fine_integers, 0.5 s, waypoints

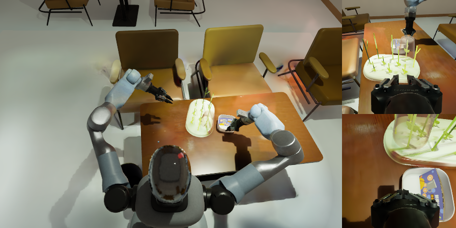R 505 -397 36, 10 40 -91, 99 -15 5, 2. L 617 -14 219, -12 -78 -61, -99 15 0, 22. Camera -174 7 1234, 56 -1 -83, 0 -100 1
50450,-39748,3611,-21603,-18745,-5054,188,61665,-1365,21866,15272,-17772,7460,2177

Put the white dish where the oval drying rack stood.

50518,-39839,3398,-21608,-18809,-5034,2180,61648,-1385,21864,15274,-17770,7463,2198
